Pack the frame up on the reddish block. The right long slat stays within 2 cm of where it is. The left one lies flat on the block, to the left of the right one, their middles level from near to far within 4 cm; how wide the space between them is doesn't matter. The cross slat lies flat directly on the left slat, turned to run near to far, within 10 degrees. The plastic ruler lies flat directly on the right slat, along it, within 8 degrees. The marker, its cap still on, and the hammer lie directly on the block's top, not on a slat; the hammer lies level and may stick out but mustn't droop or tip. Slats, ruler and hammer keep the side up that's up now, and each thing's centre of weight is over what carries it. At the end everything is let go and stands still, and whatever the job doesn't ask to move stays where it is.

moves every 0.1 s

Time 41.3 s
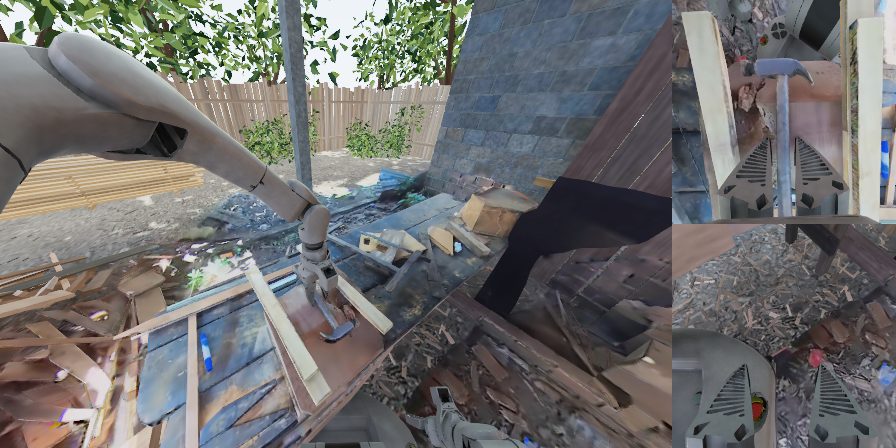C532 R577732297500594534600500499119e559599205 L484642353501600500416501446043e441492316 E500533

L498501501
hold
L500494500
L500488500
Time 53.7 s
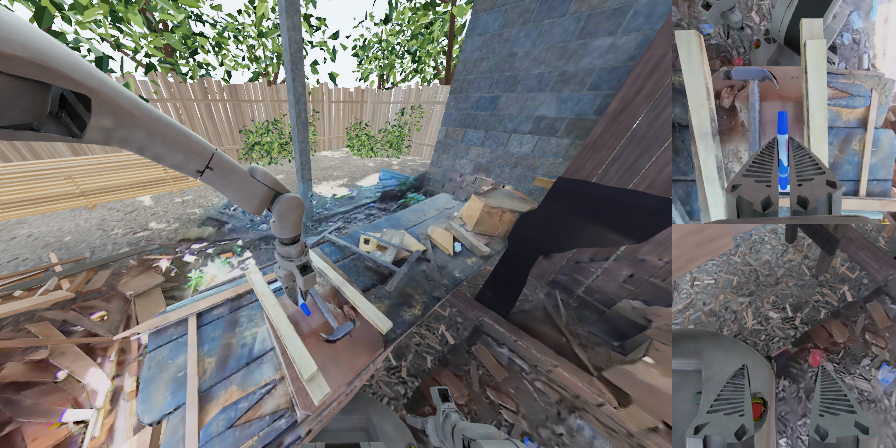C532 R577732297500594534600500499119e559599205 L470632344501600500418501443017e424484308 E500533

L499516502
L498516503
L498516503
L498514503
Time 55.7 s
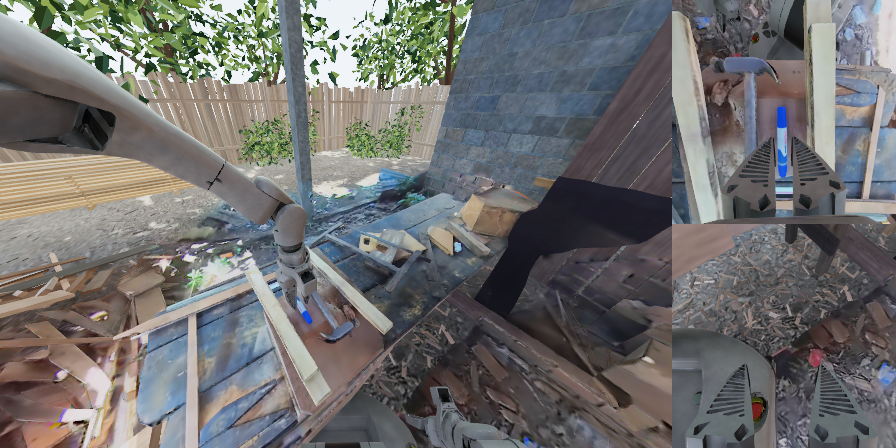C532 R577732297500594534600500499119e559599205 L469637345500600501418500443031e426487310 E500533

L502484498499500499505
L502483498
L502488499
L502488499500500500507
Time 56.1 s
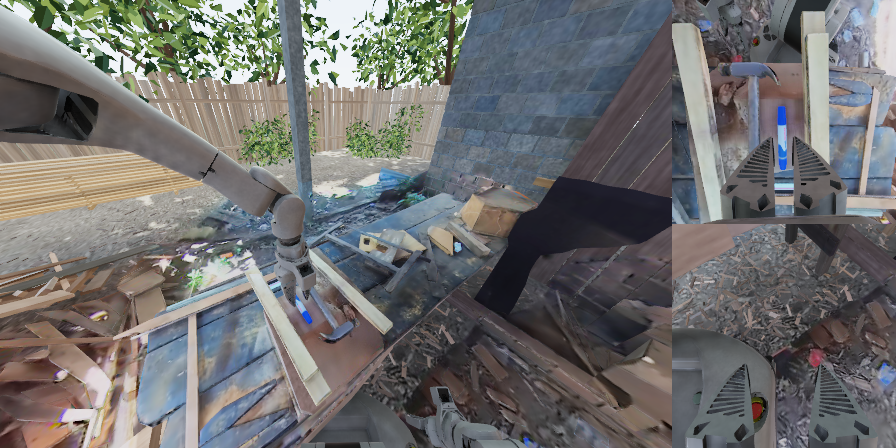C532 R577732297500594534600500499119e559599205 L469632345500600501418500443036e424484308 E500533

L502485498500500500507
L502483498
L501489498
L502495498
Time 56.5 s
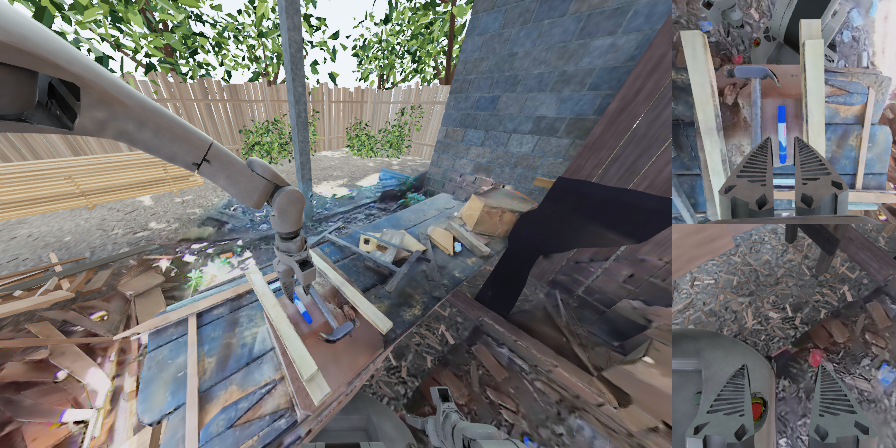C532 R577732297500594534600500499119e559599205 L469628346500600501418500443040e423482306 E500533

L502498497
L502498497
L502498498
L502499498
hold
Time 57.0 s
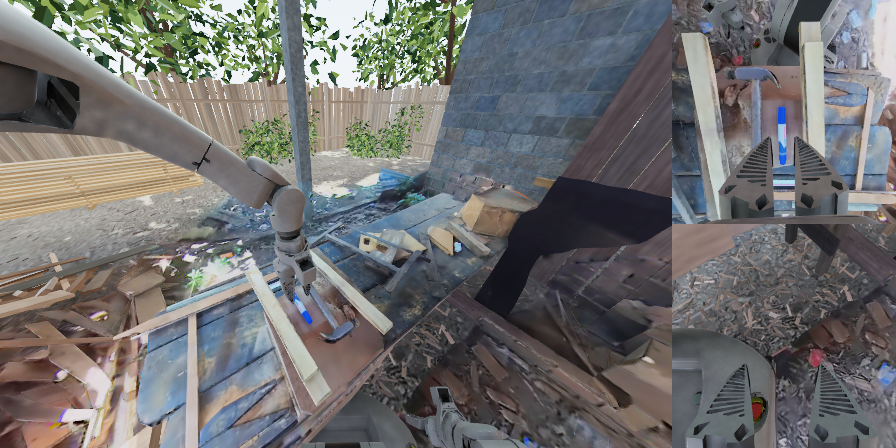C532 R577732297500594534600500499119e559599205 L470627345500600501418500443040e424482306 E500533

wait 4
B505495497
B508491494
B511487492
B513485490
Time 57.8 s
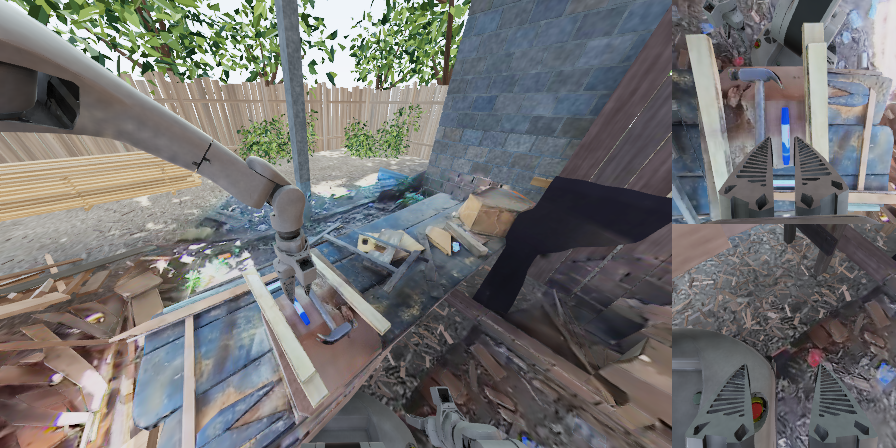C532 R578732297500594534600500499119e559599205 L471627345500600501417500444040e424482307 E500533

B514484489
B514483489
B514483489
B514483489
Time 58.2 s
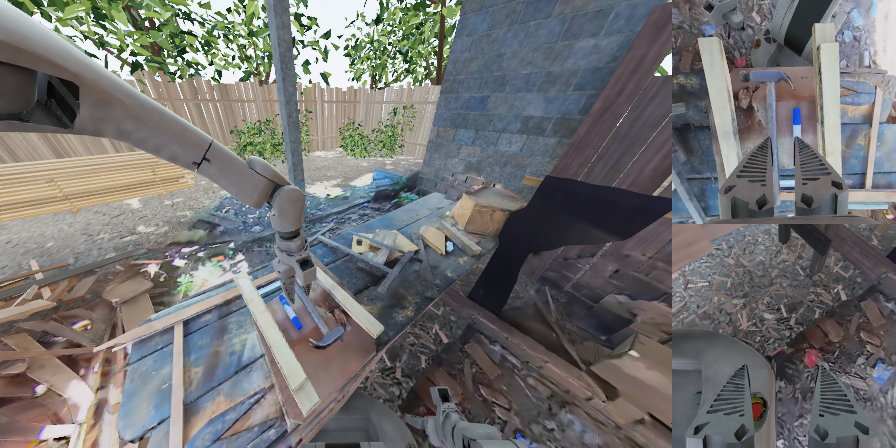C533 R581737297500594534600500500119e564604205 L473632343500600501418500442040e427487304 E500533

B514483489
B513483490
B513483490
B513483489
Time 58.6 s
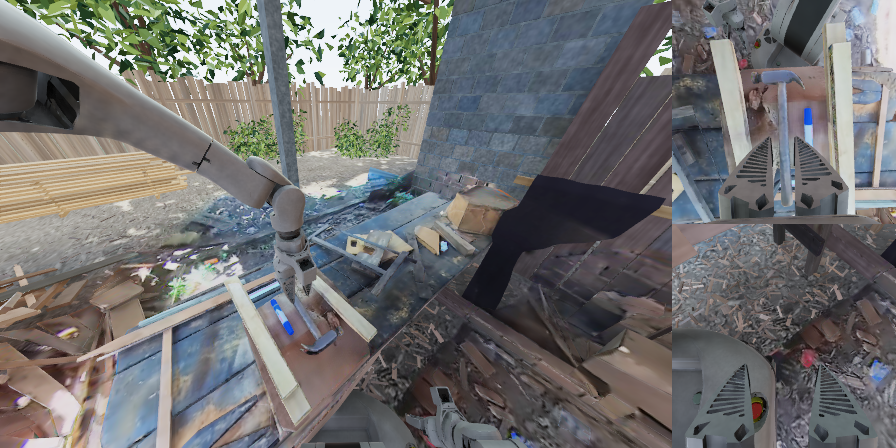C533 R584731297500594534600500501119e567599206 L476626344500600501419500442040e430481304 E500533

B513483489
B513482489
B513482489
B513482489
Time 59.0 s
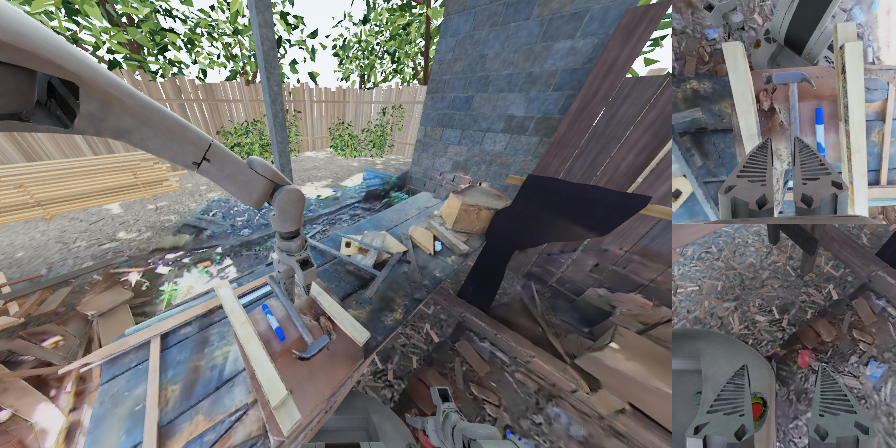C533 R580737298499594534600500501119e564604206 L472632344500600501419500441040e426486304 E500533

B512482489
B512482490
B512482490
B512481489
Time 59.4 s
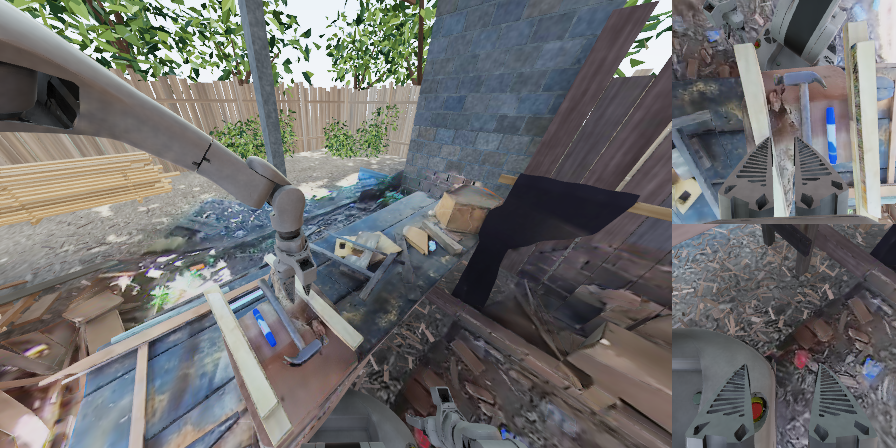C533 R581735299500594534600500501119e564602207 L473630346500600501419500442040e427484306 E500533

B512481489
B512481489
B512481489
B512482490
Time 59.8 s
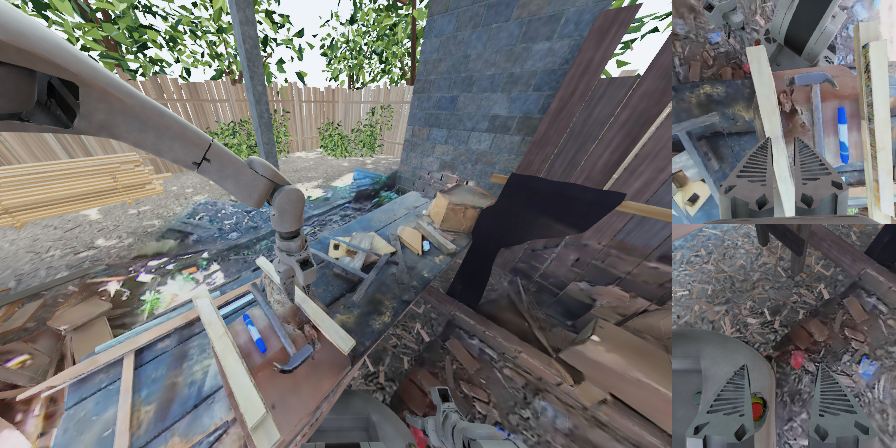C533 R580732296500594534600500501119e563600204 L472628342500600501419500442040e426482302 E500533

B512482490
B509486493
B506490495
B504493498
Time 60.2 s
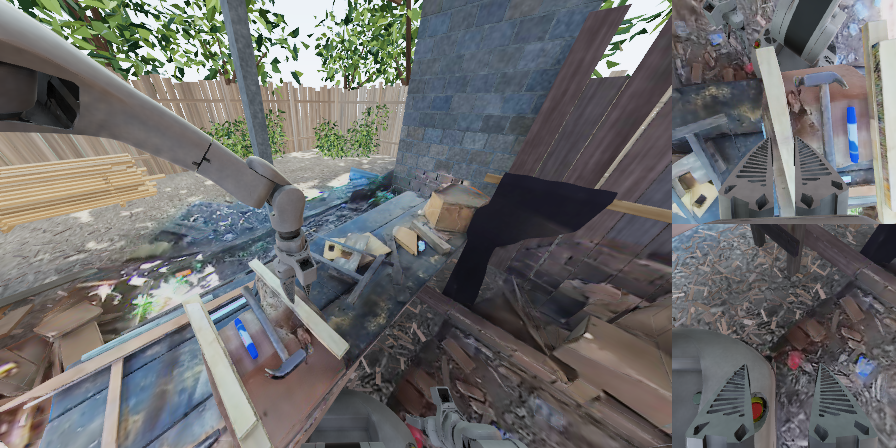C533 R579735298500594534600500501119e562603206 L472630345500600501418500442040e426485305 E500533

hold
hold
hold
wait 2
L496499507500496499500e497502500
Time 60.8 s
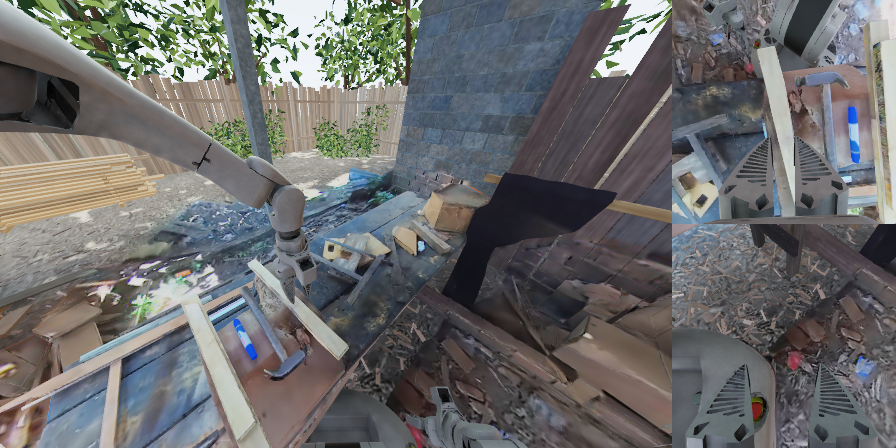C533 R579735298500594534600500501119e562603206 L471630345500600501419501441040e425485305 E500533

L485498526502486499500e491506500
L466499549503472499500e484512501
L444500564504460499500e479518501
L420501567504451498500e474521500
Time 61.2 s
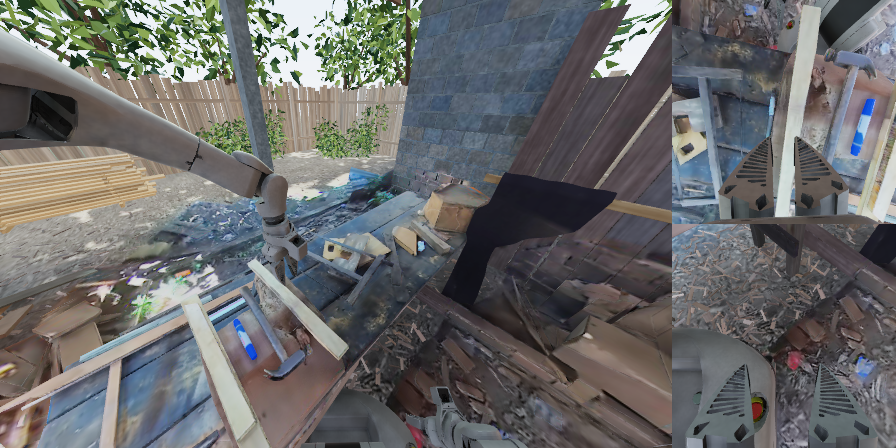C533 R579735298500594534600500501119e562603206 L455629365501600505451505413040e419490305 E500533

L398504556502445498500e471524498
L382508538500442499500e470527496
L378512515498443499500e471527495
L385514494496447499500e474525494
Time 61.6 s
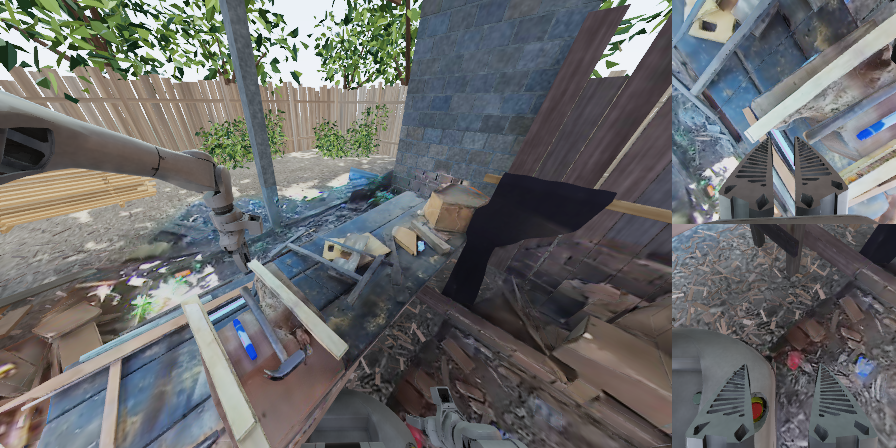C533 R579735298500594534600500501119e562603206 L411632377499600505527505404040e408499303 E500533

L401513481495454499500e478523493
L426511477496464499500e483518494
L456509481498478499500e489510495
L481505490499491499500e495504497
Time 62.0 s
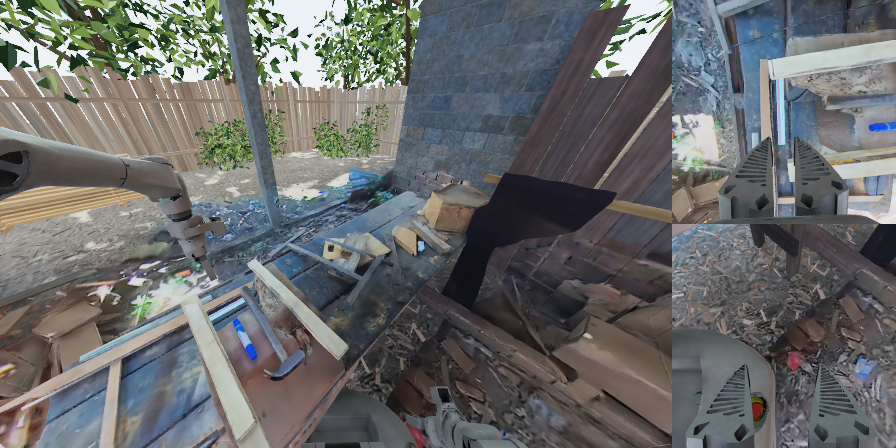C533 R579735298500594534600500501119e562603206 L386635371500600501565501424040e402505301 E500533

L494501497
hold
hold
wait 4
L499505501e502504503
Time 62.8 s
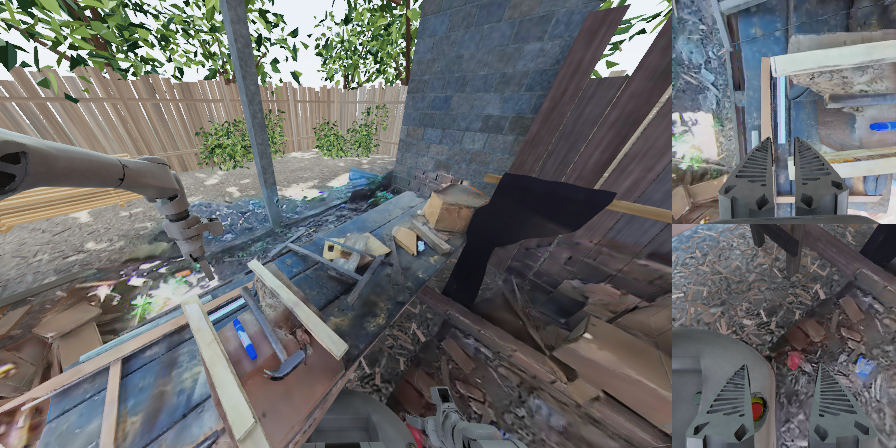C533 R579735298500594534600500501119e562603206 L385635370500600500566500425040e402506302 E500533

L497518505e505513509
L496535511500500501500e510527517
L495552511e515541522
L496567506e518552523
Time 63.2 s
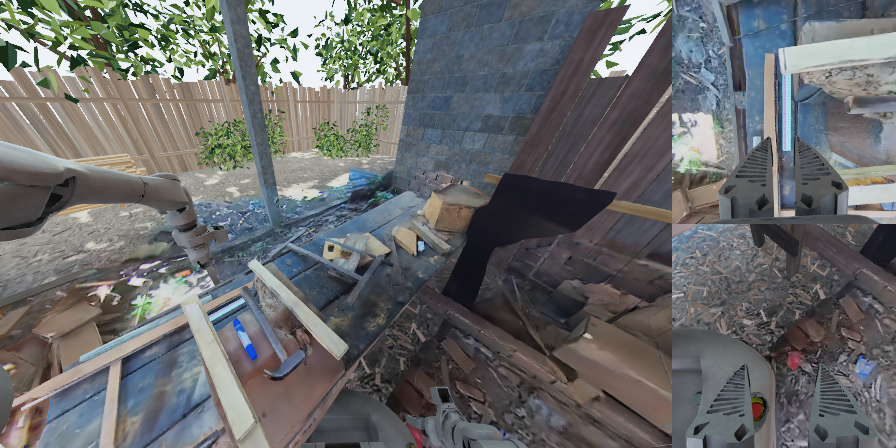C533 R579735298500594534600500501119e562603206 L384649375500600502566501425040e406517307 E500533

L499576499e520558519
L500578490e519560513
L502572485e517556507
L502560482e514546503
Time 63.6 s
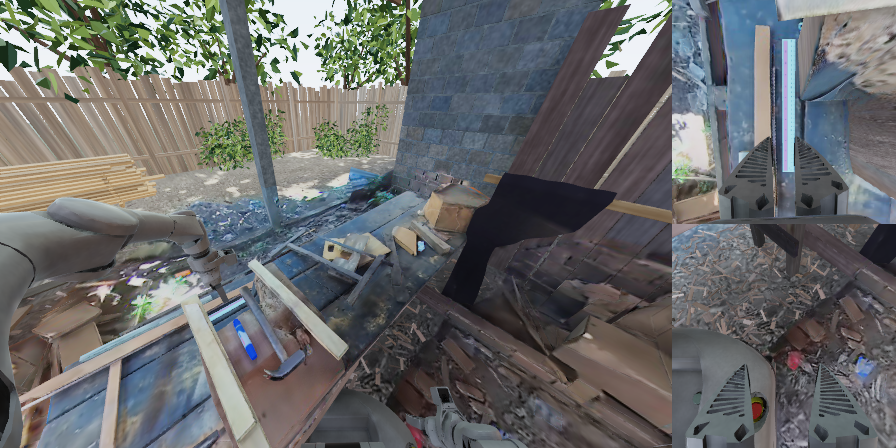C533 R579735298500594534600500501119e562603206 L384676374499600501566501425040e413537312 E500533

L502540485e510530500
L501517493e505514500
L501504500
hold
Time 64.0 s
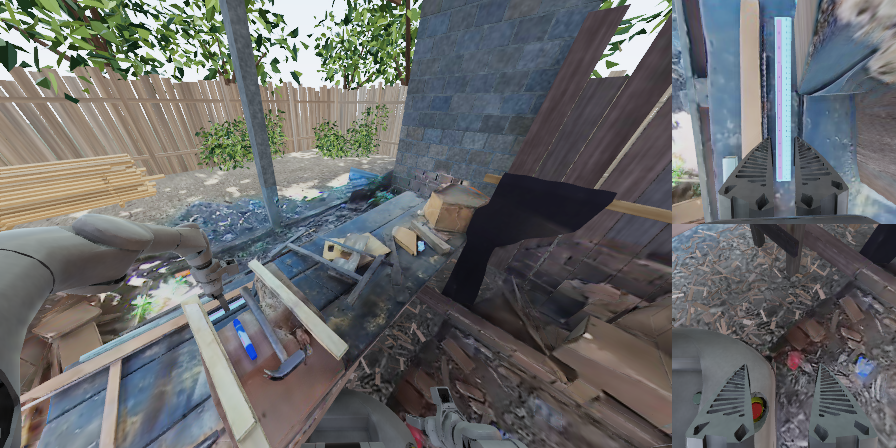C533 R579735298500594534600500501119e562603206 L384683371499600500566501425040e415544313 E500533

hold
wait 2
L501502500
L501503500
L501503500
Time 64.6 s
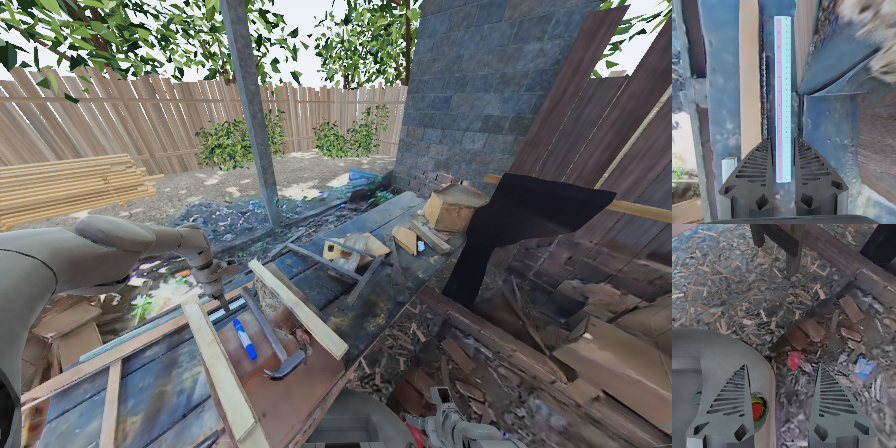C533 R579735298500594534600500501119e562603206 L384684371499600500566501425040e415544313 E500533

L502503501
L502503501
L502503501
L502503501
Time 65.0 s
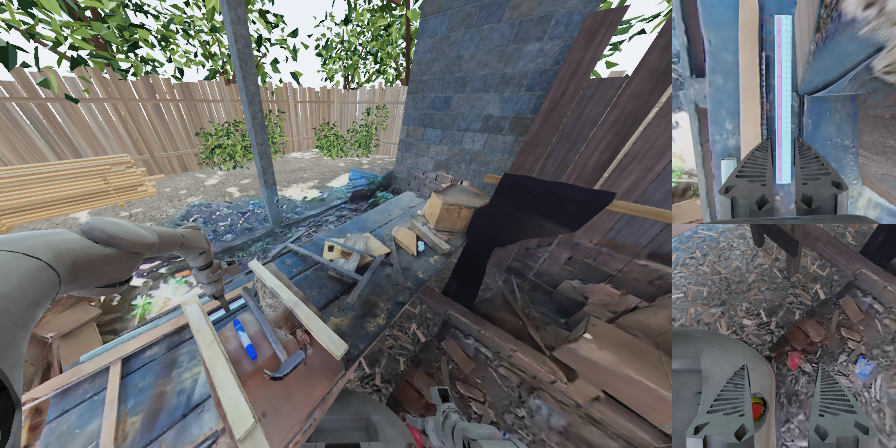C533 R579735298500594534600500501119e562603206 L384685371499600500566501425040e416545313 E500533

L502503501
L502504500
L502505500
L502506500
L502507500
L502508500
L502508500
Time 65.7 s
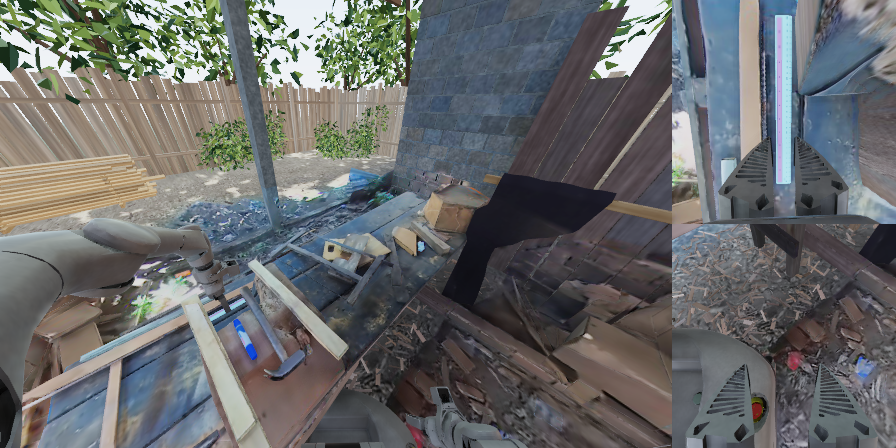C533 R579735298500594534600500501119e562603206 L385685371499600501566501425040e417546313 E500533

L502508500
L502508500
L501508500
L501508500
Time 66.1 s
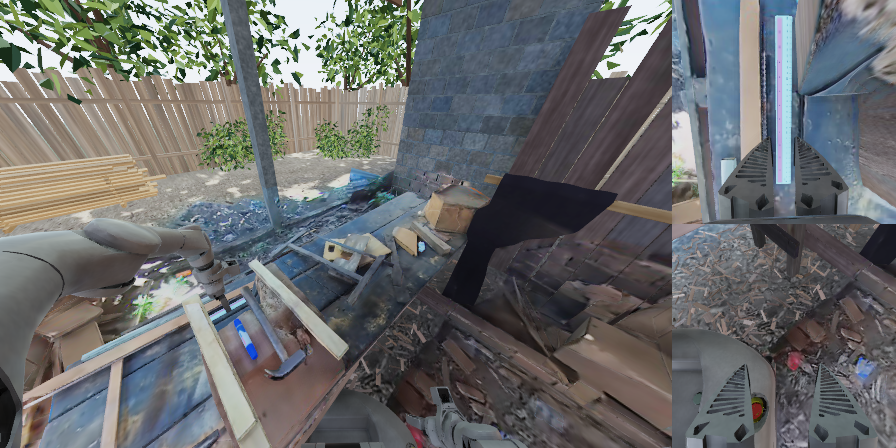C533 R579735299500594534600500501119e562603206 L385685372499600501566501425040e417546313 E500533

L501508499
L500508498 B500498494
L498508497 B500498492
L497508496 B500498491
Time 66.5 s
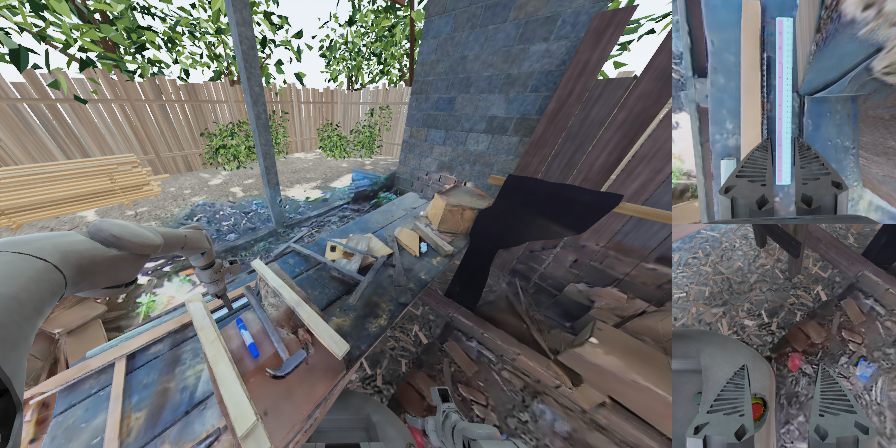C533 R579735299500594534600500501119e562603206 L386685373500600502566501425040e417546313 E500533

L495508494 B500498488
L494508493 B500498487
L493508492 B500498485
L493508492 B500498484
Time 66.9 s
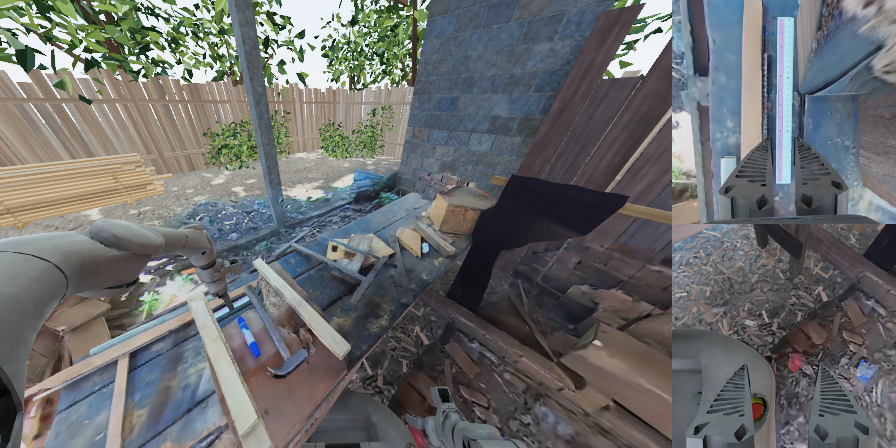C533 R579735299500594534600500501119e562603206 L387685374501600502566501424040e417546313 E500533

L500500500500500500500 B500500500
L500500500
L500496499
L500496499
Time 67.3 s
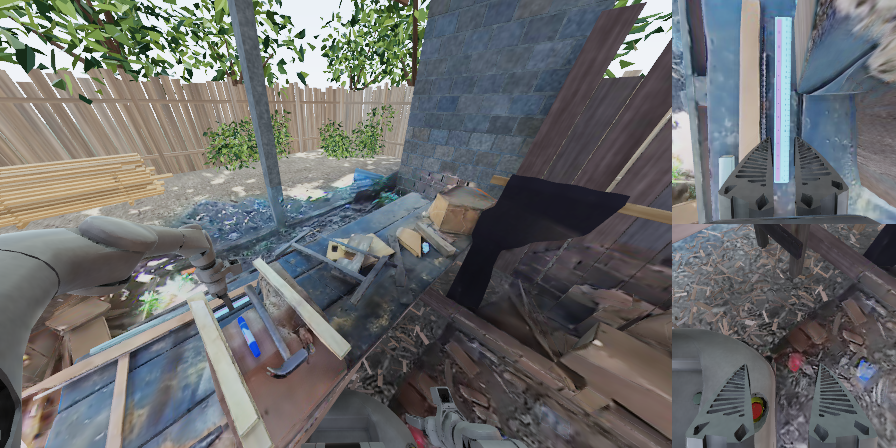C533 R579735298500594534600500501119e562603206 L388684373501600502565501424040e416545313 E500533

L498497501e501499502
L497499502
L500498506
L501499503
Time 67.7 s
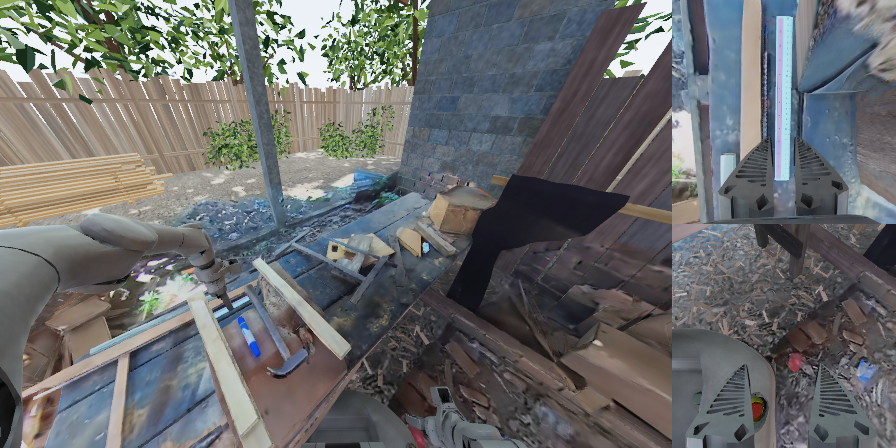C533 R579735298500594534600500501119e562603206 L387684373501600502565501424040e416544313 E500533

hold
hold
hold
hold
L500500502
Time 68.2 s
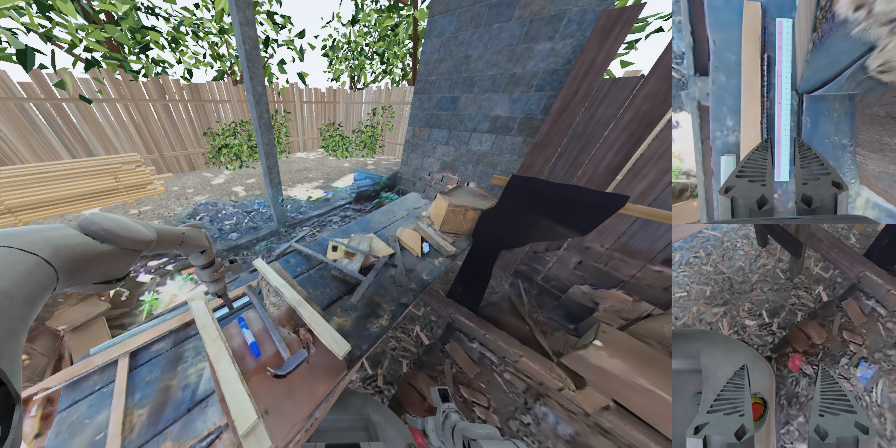C533 R579735298500594534600500501119e562603206 L387683374501600502565501424040e416544313 E500533

L501501502499500500500
L503502502
L504503501499501500500
L505503501
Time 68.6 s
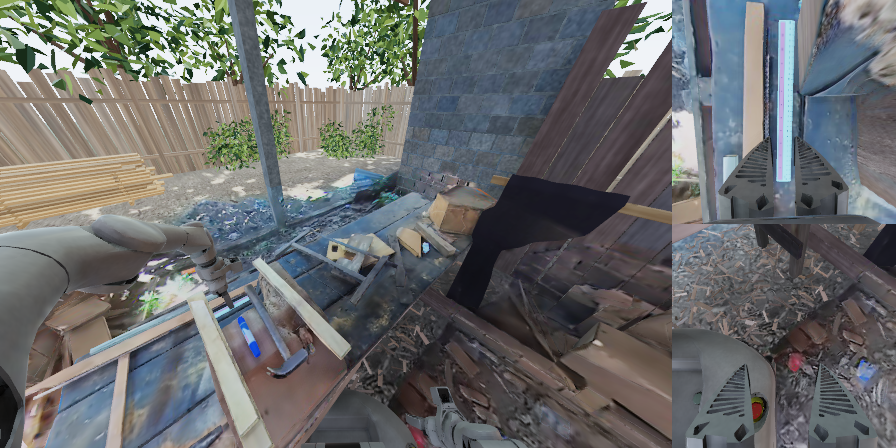C533 R579735298500594534600500501119e562603206 L387683375500600502566501425040e419545314 E500533

L504502501
L504502501499501500500
L504503501
L503503501499502501500
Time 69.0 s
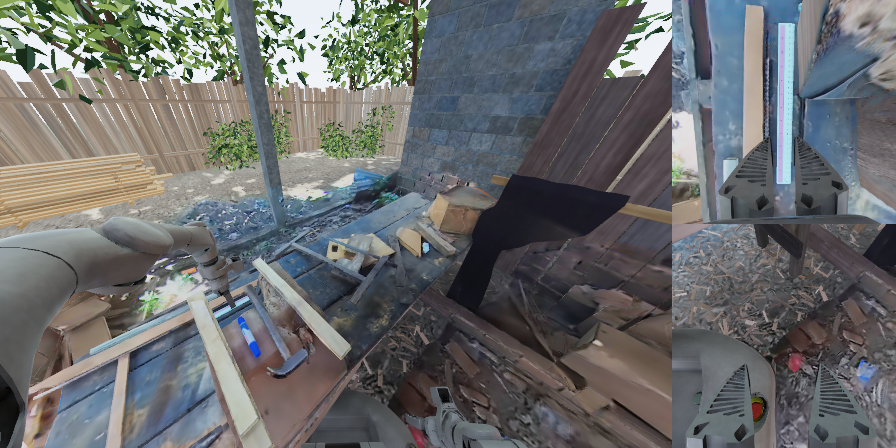C533 R579735298500594534600500501119e562603206 L389683376500600501565501424040e421547315 E500533

L503503501
L503503501
L502503500
L502502500
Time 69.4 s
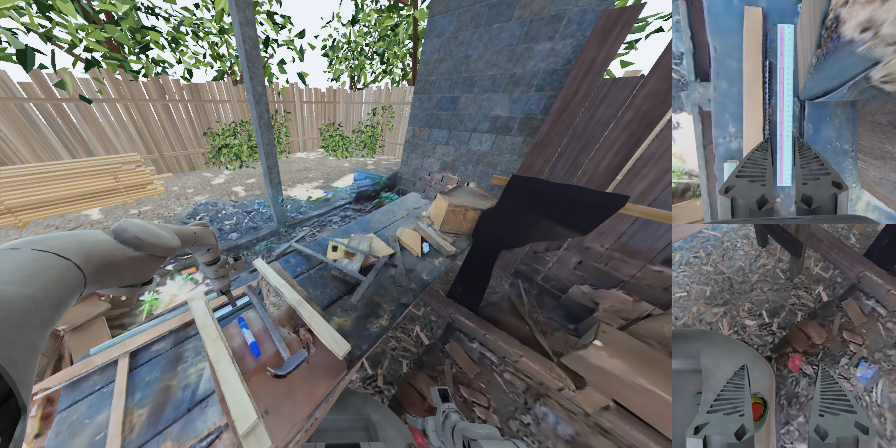C533 R579735298500594534600500501119e562603206 L389683376499600501565501424040e423548315 E500533

L501502499e507508501
L501502499e506507501
L504498507
L503500503
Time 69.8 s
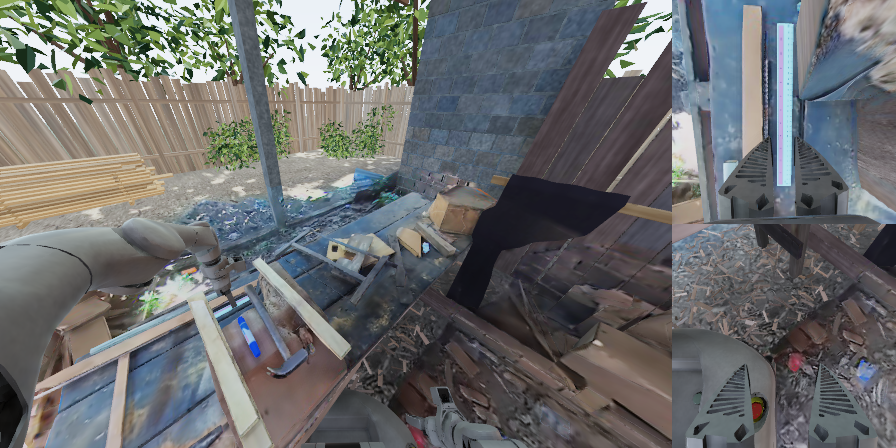C533 R579735298500594534600500501119e562603206 L390683376499600501565501424040e425549316 E500533

hold
L499502498
hold
hold
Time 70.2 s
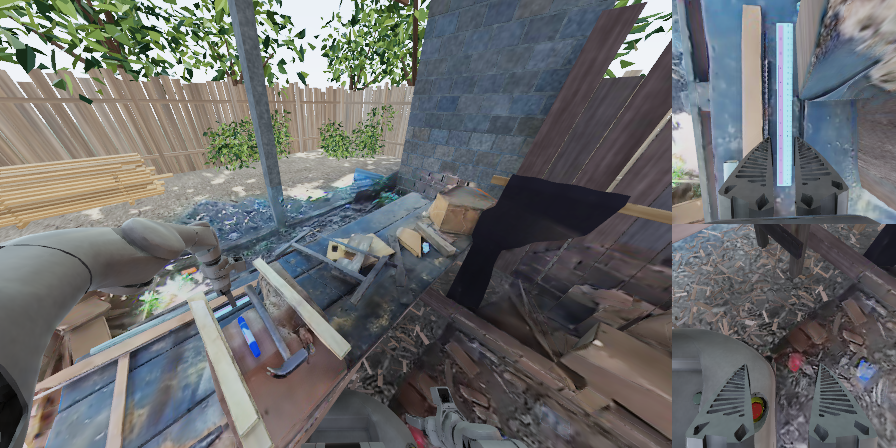C533 R579735298500594534600500501119e562603206 L389684376499600501564501423040e425549316 E500533

hold
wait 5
L500502500e506509500
L500503500e507511500
L503501505
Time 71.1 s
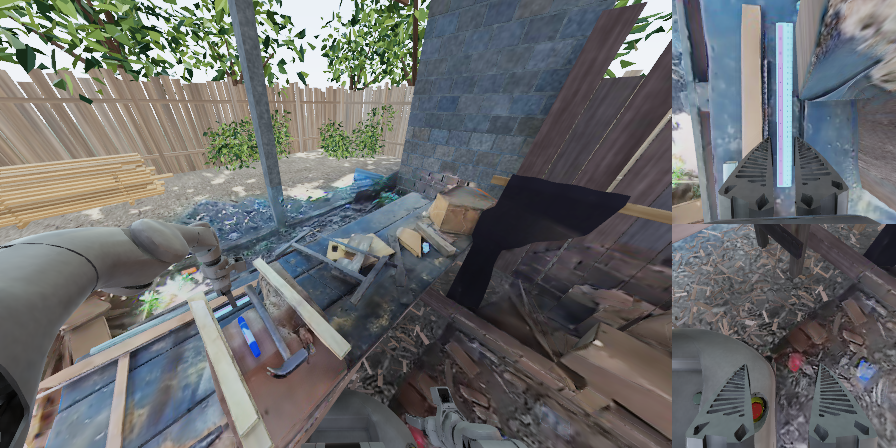C533 R579735298500594534600500501119e562603206 L389684376499600501564501423040e427551316 E500533

L501504499
L500505498
L500505499e506514498
L500505498
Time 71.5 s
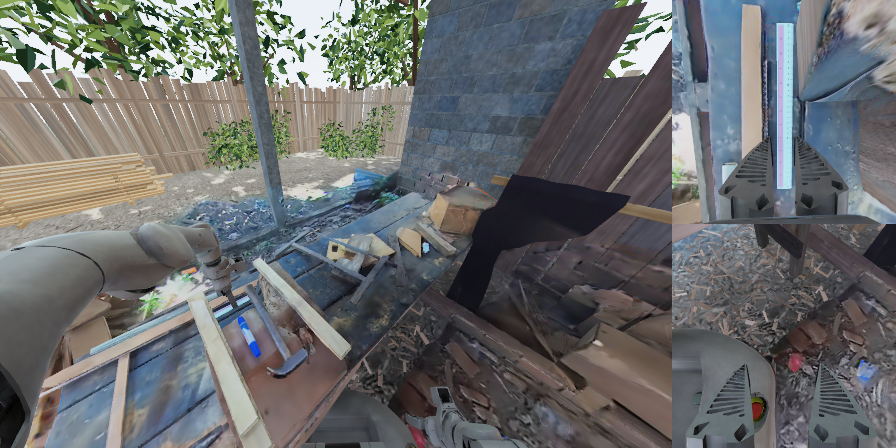C533 R579735298500594534600500501119e562603206 L390685376499600501564501423040e429554315 E500533

L500506499
L500506498e505513498
L500506498
L500505498
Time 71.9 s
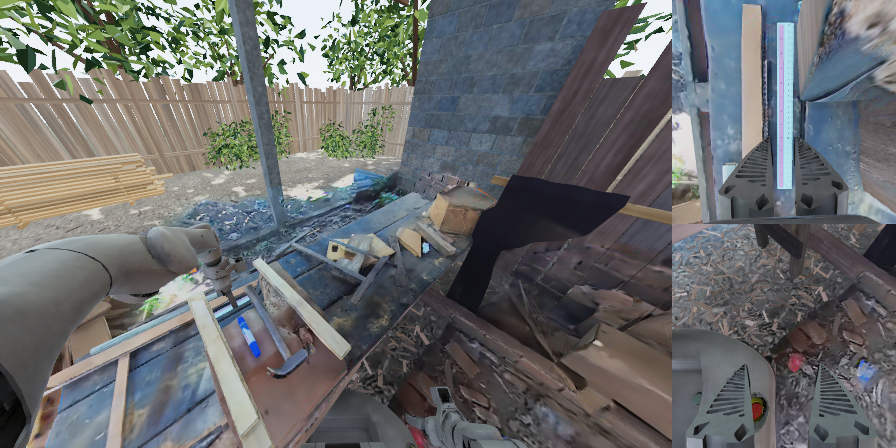C533 R579735298500594534600500501119e562603206 L390685377499600501564501424040e430556315 E500533

L500505498
L500505498
L500505498
L500505498
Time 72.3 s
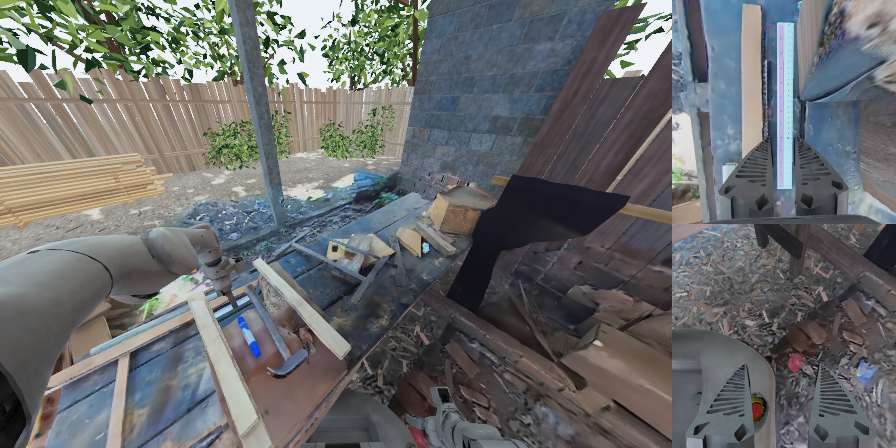C533 R579735298500594534600500501119e562603206 L390685377499600501564501423040e430556315 E500533

L500505498
L500505498
L500505498
L500505498
L500505498
L500505498
L500505498
L500499498
L500493498
L500493498
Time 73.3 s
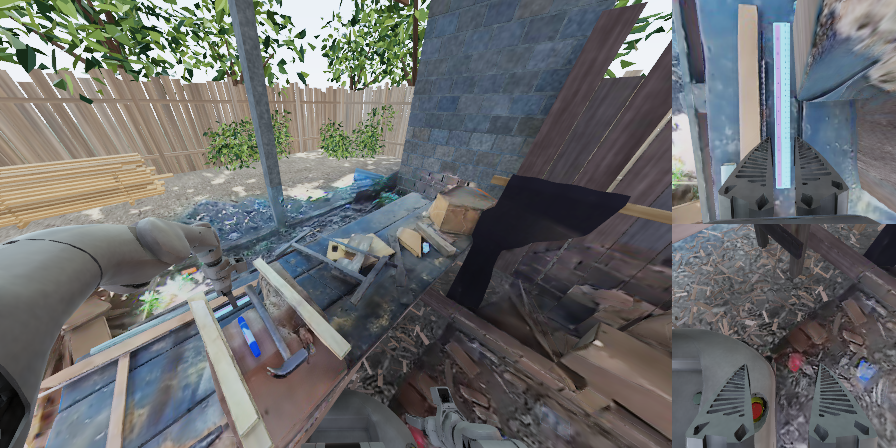C533 R579735298500594534600500501119e562603206 L390684376500600500564501423040e428551316 E500533

L498494501
L496499500
L496501499
L496501499
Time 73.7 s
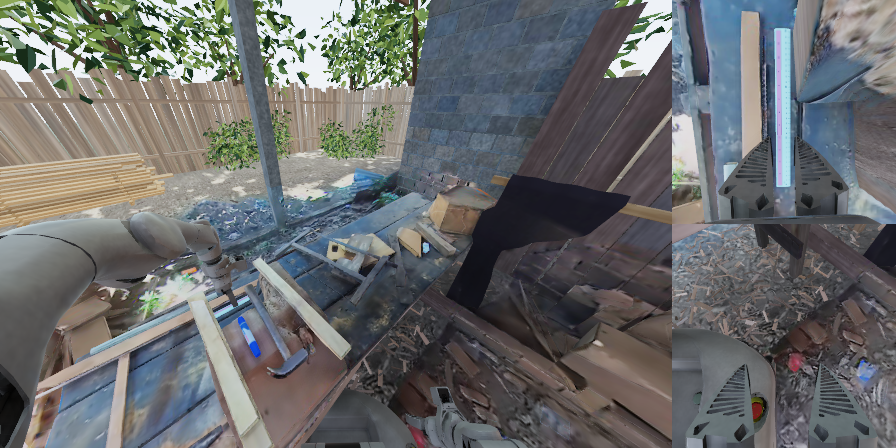C533 R579735298500594534600500501119e562603206 L390683376500600501564501423040e427549316 E500533

L496501498
hold
hold
hold
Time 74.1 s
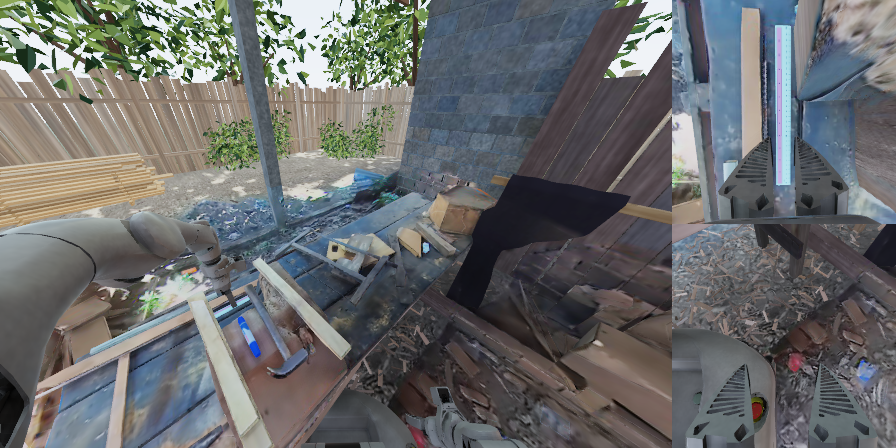C533 R579735298500594534600500501119e562603206 L390683376499600501564501423040e427549316 E500533

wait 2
L499502500500500500495
L499504498500500500495
L499505497500500500495
L500505497
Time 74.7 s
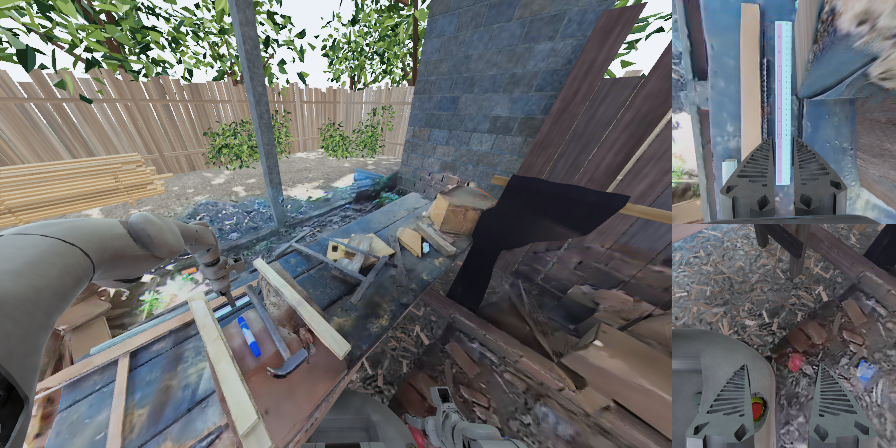C533 R579735298500594534600500501119e562603206 L389684375499600501564501423034e426549316 E500533

L500503499
L500503499
L501504499
L501505499
